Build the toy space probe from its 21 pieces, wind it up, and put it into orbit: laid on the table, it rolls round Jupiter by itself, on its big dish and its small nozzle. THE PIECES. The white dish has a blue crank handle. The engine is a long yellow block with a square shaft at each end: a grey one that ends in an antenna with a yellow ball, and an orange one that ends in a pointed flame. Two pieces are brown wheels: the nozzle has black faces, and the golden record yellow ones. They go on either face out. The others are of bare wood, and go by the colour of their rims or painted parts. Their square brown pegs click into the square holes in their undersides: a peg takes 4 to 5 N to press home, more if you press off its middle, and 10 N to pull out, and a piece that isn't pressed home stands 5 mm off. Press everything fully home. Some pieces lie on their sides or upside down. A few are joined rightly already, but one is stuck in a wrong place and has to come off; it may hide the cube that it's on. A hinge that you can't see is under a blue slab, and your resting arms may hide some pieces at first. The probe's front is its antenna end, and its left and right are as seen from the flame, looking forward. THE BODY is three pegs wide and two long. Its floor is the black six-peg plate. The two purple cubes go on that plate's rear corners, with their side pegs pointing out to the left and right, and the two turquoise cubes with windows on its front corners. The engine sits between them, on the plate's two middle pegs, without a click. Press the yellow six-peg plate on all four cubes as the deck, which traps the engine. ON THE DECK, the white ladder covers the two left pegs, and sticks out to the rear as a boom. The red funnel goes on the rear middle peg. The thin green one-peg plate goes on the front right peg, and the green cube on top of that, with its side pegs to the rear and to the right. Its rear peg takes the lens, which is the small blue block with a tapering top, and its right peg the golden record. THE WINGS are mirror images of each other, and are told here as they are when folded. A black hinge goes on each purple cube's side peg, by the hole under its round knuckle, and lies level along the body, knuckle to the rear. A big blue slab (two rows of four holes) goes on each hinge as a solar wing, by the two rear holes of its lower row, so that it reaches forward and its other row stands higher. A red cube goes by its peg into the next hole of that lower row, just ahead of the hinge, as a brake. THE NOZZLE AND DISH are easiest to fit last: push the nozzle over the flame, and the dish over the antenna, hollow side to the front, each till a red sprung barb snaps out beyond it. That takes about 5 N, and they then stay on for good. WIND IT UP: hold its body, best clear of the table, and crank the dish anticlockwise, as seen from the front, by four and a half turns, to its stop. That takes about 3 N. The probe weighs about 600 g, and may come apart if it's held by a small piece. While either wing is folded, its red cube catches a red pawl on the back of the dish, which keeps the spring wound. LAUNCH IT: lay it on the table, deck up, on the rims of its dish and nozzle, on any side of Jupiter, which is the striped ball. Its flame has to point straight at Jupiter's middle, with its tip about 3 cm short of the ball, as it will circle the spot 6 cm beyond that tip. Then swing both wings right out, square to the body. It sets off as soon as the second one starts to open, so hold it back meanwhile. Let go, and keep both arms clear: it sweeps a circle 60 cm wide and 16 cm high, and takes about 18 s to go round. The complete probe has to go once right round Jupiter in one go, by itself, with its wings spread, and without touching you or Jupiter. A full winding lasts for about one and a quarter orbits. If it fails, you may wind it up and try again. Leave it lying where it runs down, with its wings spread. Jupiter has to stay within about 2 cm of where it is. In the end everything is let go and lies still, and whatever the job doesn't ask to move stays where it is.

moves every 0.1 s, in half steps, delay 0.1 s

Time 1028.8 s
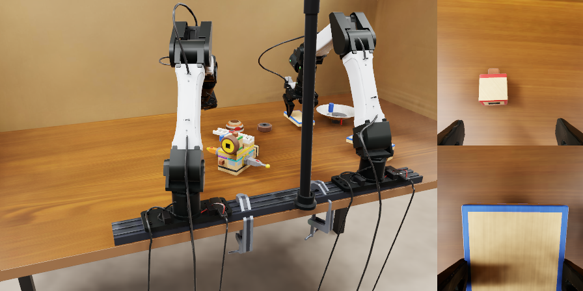C524 R572618591494597525597500525063 L479609578477569568593496536066

L479548490489494505500
L482548491489494505500
L482548491489494505500
L482548491489494505500
L482548491489494505500
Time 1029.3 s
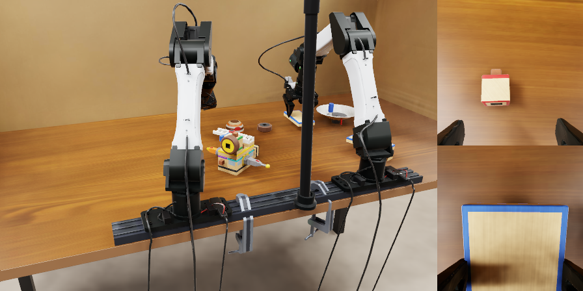C524 R572618591494597525597500525063 L479609578476569568593497536066

L482548491489494505500
L483548492488494503500
L486542493489496502500
L488534493492496503500
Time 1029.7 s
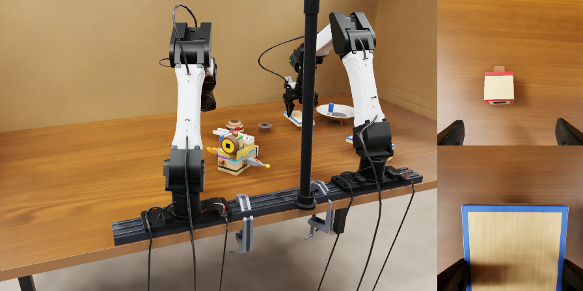C524 R572618591494597525597500525063 L478611578475570567593498537066

L489530495492496503500
L489530495492496503500
L489530495492498503500
L491530494492498503500
L491530494492498503500
L491530494494496502500
L491530494494496502500
L491530494494496502500
L491530494492496503500
L491530494494496502500
L492528496494498502500
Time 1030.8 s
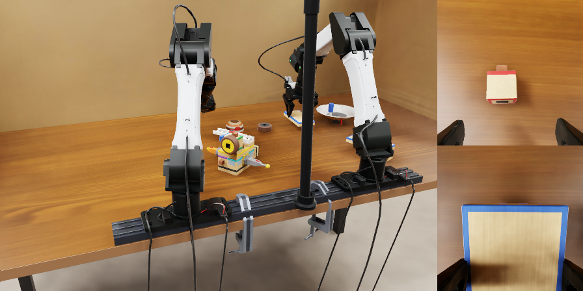C524 R572618591494597525597500525063 L477612578474570566593499538066

L492524496493498500500
L492522496496498501500
L493522497
L495522496
L495520496
L495520496
L495520496
L493520497
L495520496
L495518496
L494518499
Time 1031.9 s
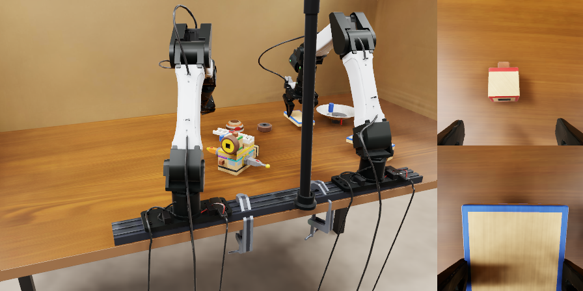C524 R572618591494597525597500525063 L477613577474571566593500538066

L494516499
L494516499
L494514499
L494514499
L494514499
L497512499
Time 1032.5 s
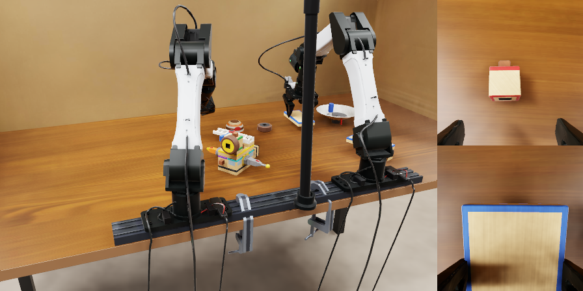C524 R572618591494597525597500525063 L477614577473571565593500538066

L499506498
hold
hold
hold
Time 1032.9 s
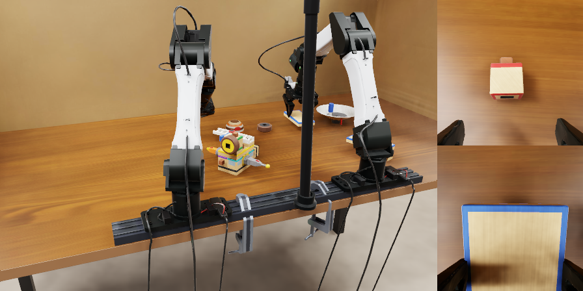C524 R572618591494597525597500525063 L476615577473572564592500538066

L499500503
L498502504
L496508508
L495510513
L490516521
L489514530
L488508539504500499500
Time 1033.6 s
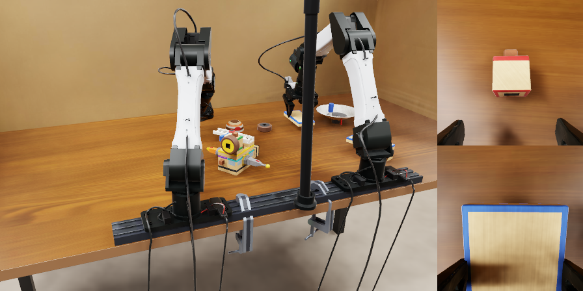C524 R572618591494597525597500525063 L475620577472573562592502539066

L490500546507500500500
L494492541507500500500
L496490537507502500500
L496488534507502500500
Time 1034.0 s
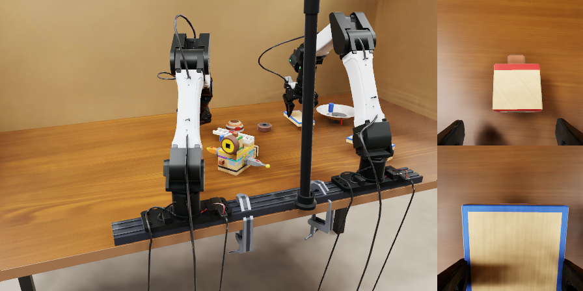C524 R572618591494597525597500525063 L473624580471573562592502540066

L495490532507502500500
L497488531508502497500
L499488530506502498500
L500488532506502498500
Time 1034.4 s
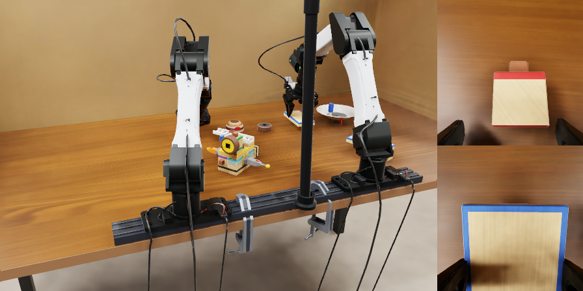C524 R572619591494597525597500525063 L472627582471573561591502541066

L500486529506502498500
L501486523506502498500
L501484523506502498500
L503482522506502498500
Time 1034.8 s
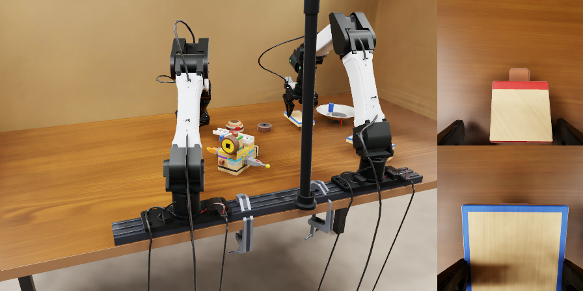C524 R572619591494597525597500525063 L471627584471573562591502541066

L503482522506502498500
L504482519506502498500
L504482519506502498500
L502482518506502498500
L502482518506502498500
L502482518506502498500
L502484518506502498500
L504482517506504498500
L504484517
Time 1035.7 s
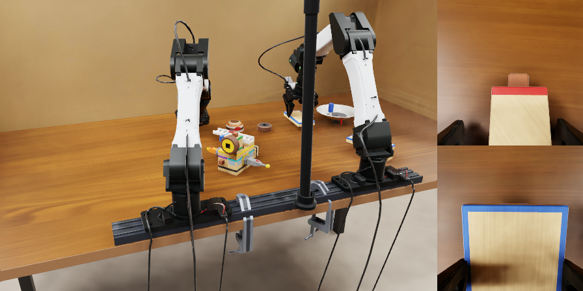C524 R572619591494597525597500525063 L471627585470572562591502541066

L505486514
L505486514
L505486514
L505486514
L505486514
L505486514
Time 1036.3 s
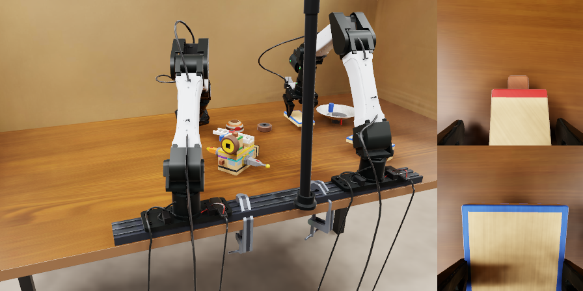C524 R572619591494597525597500525063 L471627585471572563591502541066

L505488511
L504494507
hold
hold
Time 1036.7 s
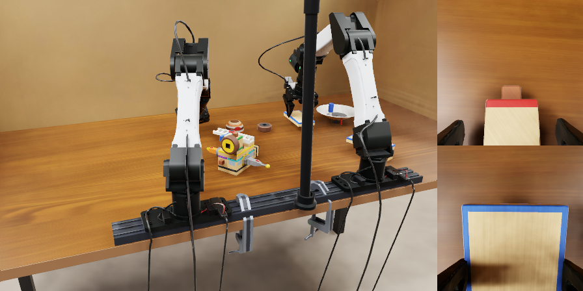C524 R572619591494597525597500525063 L471625586472571564592500540066

hold
hold
R493498497497500502490 L500500500500500500460
R486496493495498503490 L500500500500500500460
R464486483490496510490 L500500500500500500460
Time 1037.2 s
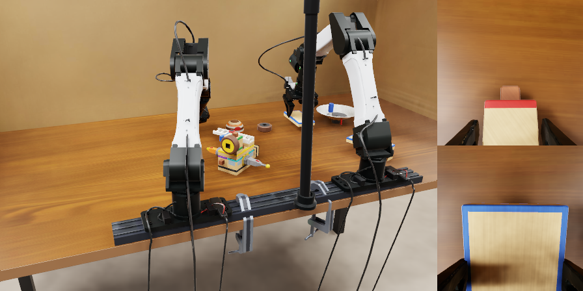C524 R572619591494597524597500525063 L472625587472571564592500540038

R443474476486494515490 L500500500500498500469
R423458472483494521490 L500500500500498500469
R417452470482496527490 L500500500500500500469
R421454469482498527490
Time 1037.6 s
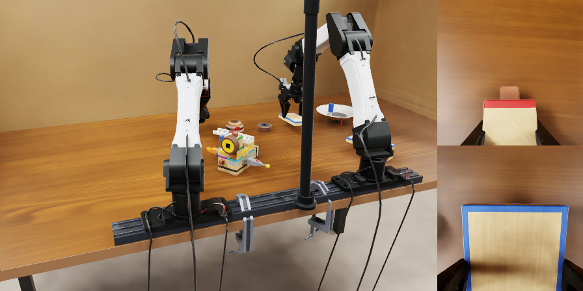C524 R567618586491598515596505528063 L472625587472571564592500540031

R425454461479500526490
R427454453478500527490
R426452451478500527490
R428448447476502529490 L499498498
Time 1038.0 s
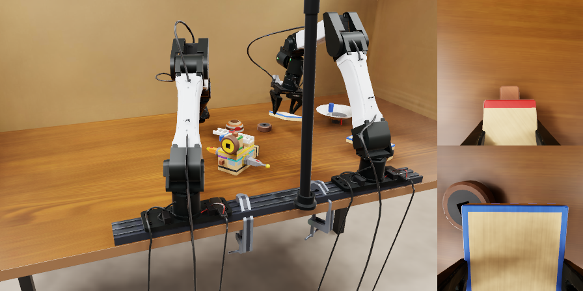C524 R556612577480598500594519528063 L472625587472571564592500540031

R430444443474504530490 L499494498
R437444443475506527490 L499492498
R441438441473508528490 L501480497
R441430438474508530490 L501468497
